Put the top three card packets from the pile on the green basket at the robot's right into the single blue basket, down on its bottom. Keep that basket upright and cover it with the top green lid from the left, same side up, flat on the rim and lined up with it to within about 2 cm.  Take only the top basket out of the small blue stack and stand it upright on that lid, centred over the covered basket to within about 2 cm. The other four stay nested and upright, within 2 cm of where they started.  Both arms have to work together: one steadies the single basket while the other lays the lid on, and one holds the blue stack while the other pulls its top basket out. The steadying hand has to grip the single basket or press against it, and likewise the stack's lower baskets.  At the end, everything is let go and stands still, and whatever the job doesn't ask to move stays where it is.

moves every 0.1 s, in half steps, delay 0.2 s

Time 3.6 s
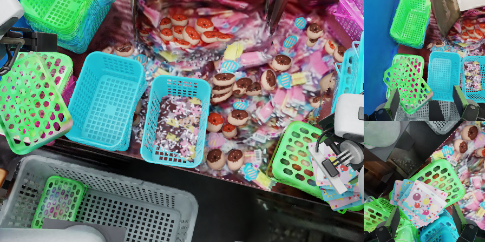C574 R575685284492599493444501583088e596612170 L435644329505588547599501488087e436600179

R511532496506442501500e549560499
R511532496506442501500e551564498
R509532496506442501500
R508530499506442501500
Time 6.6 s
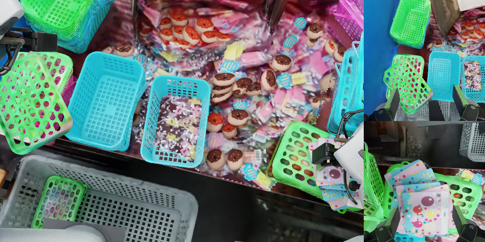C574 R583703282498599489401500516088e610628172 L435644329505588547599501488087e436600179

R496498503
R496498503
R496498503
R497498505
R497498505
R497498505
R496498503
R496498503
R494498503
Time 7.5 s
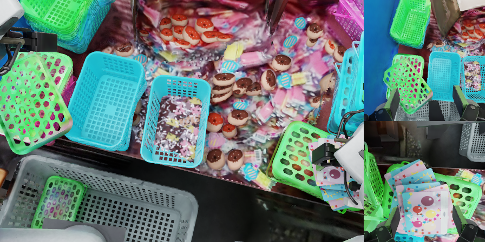C574 R583702282498599490401500516088e611629172 L435644329505588547599501488087e436600179

R494498503
R496500503
hold
hold
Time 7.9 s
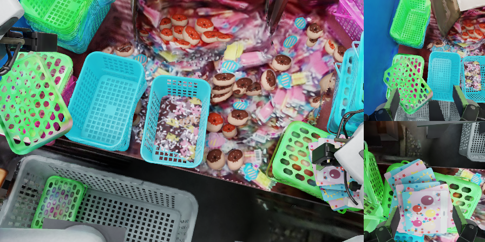C574 R583702282498599490401499515088e611630172 L435644329505588547599501488087e436600179

R496498501
R498504500
R498508500
R500514500
R500516500
R500512500e505524495
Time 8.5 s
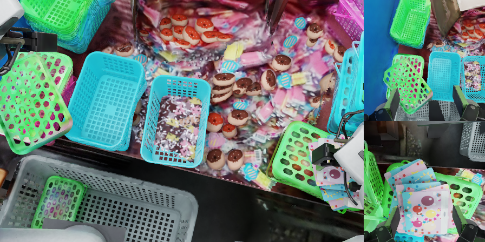C574 R583703282498600490401500515088e611631172 L435644329505588547599501488087e436600179

R498506500e505522495
R496500503
R496498501
hold
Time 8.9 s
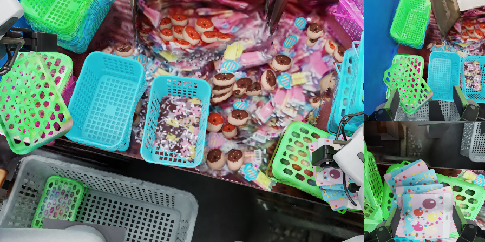C574 R584705282498599490401500515088e612632172 L435644329505588547599501488087e436600179

hold
hold
hold
R498504500
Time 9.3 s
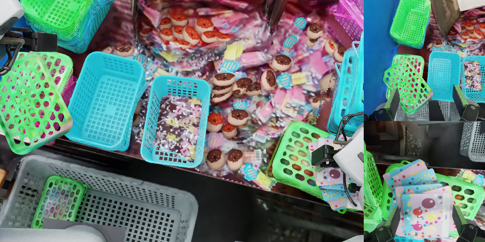C574 R583705282498600490401499515088e612633172 L435644329505588547599501488087e436600179

R496508501
R496510499
R496510499
R498510500
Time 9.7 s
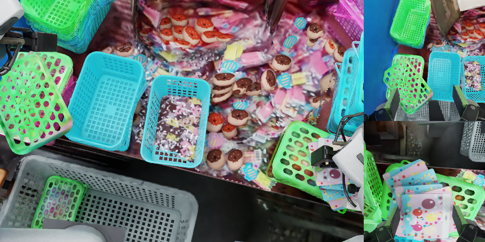C574 R583705282498600491401500514088e612634172 L435644329505588547599501488087e436600179

R498510500
R498510502
R498510502
R498506502
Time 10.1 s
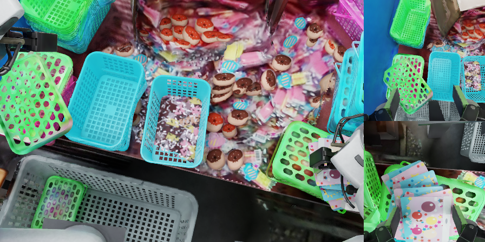C574 R583707282498600490401500514088e612634172 L435644329505588547599501488087e436600179

R496504503e504504501
R497502505e502504502
R497502505
R496500503
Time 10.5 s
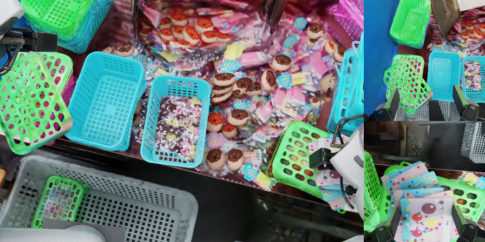C574 R583708281499600490401500513088e612635172 L435644329505588547599501488087e436600179

hold
hold
hold
hold
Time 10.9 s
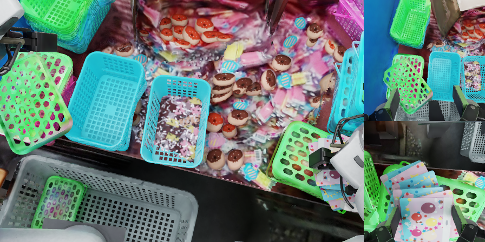C574 R583708282498600491401499513088e613635171 L435644329505588547599501488087e436600179

R498502502500504498486
R498502502500502498486
R498500502500502500486
R500502500500502500494
R500502500500502500494
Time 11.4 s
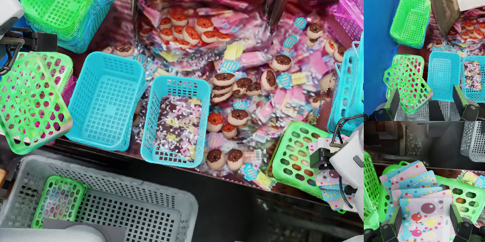C574 R583708282498600491401500514080e613635172 L435644329505588547599501488087e436600179

R500502500500502500494
hold
hold
hold
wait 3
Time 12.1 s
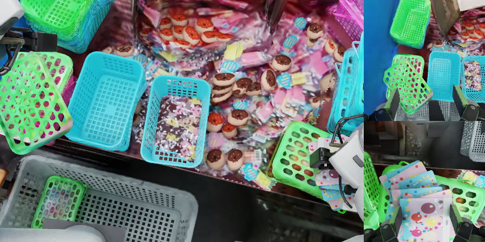C574 R583708282498600491401499515080e613635172 L435644329505588547599501488087e436600179

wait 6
R500482500
R498464500
R492450501500502498490
R482440501498506500490
R460446506496516503490
R443456513495526505490
R425470522495536505490
